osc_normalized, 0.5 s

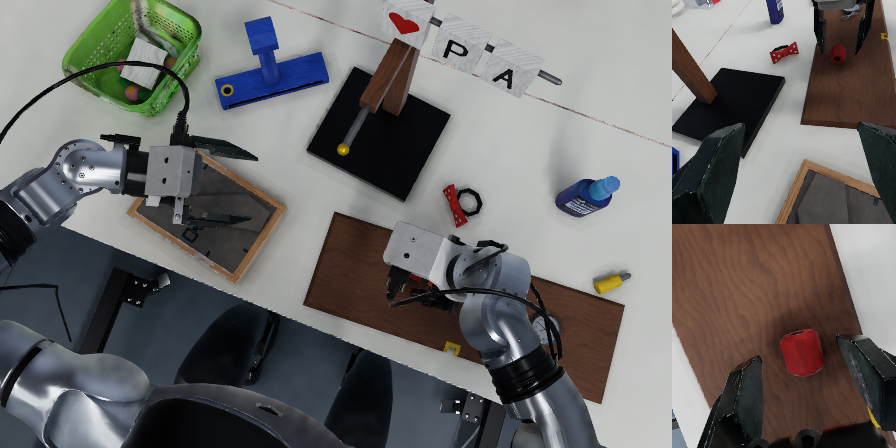R 261 -106 33, 0 35 -94, 100 -2 0, 49. L 259 125 138, 31 -87 -37, -95 -27 -16, 64. Camera 133 -37 833, 18 7 -98, 37 -93 0

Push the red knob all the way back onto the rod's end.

[0.001, 0.009, -0.028, 0.004, -0.001, 0.001, 0.39, 0.000, 0.000, 0.000, 0.000, 0.000, 0.000, -0.57]
